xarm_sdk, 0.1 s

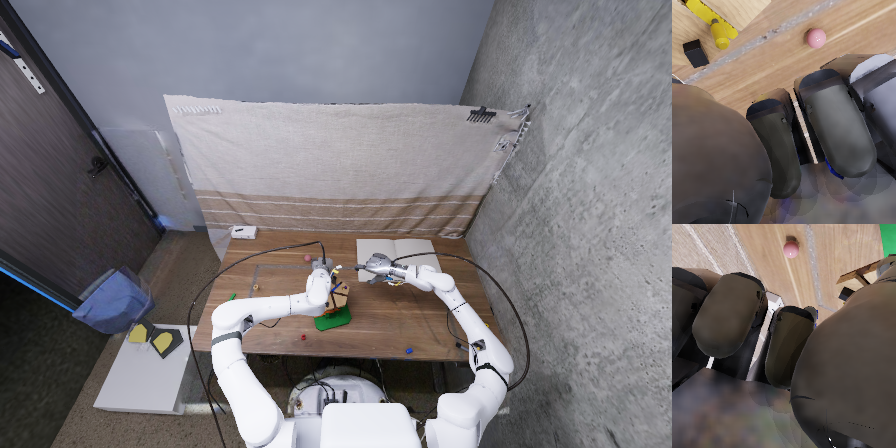R 601 -79 264, 14 38 -92, -70 -62 -36, 56, tips -18 -134 239, -18 -198 239, 4 -138 136, 28 -137 128, 36 -151 114. L 611 79 250, 2 0 -100, 96 29 2, 77, tips -65 126 223, -64 214 223, -24 140 124, -1 144 121, 16 150 113. Camera -42 73 1317, 67 -2 -74, -2 -100 1
right.set_servo_cartesian([601.2, -78.8, 263.7, -158.4, 10.1, -44.7])
right.set_gripper_position(507)
right.move_thumb(-18.2, -133.9, 238.8)
right.move_index(-17.8, -198.4, 239.1)
right.move_middle(3.7, -138.2, 136.1)
right.move_ring(28.2, -136.9, 127.8)
right.move_little(36.3, -150.8, 114.1)
left.set_servo_cartesian([611.2, 78.9, 249.5, 179.1, 0.4, 107.1])
left.set_gripper_position(689)
left.move_thumb(-65.2, 126.0, 223.0)
left.move_index(-64.4, 214.1, 222.8)
left.move_middle(-24.2, 140.1, 124.4)
left.move_ring(-0.8, 144.2, 121.4)
left.move_little(16.0, 150.4, 113.2)

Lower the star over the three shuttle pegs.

right.set_servo_cartesian([584.8, -112.7, 246.2, -157.9, 11.9, -50.6])
right.set_gripper_position(520)
right.move_thumb(-18.2, -134.1, 238.8)
right.move_middle(3.6, -138.3, 135.9)
right.move_ring(28.3, -136.8, 127.9)
right.move_little(36.3, -150.9, 114.0)
left.set_servo_cartesian([597.8, 79.7, 275.6, 180.9, -0.8, 106.5])
left.set_gripper_position(843)
left.move_thumb(-67.7, 118.7, 221.8)
left.move_index(-68.6, 223.6, 220.3)
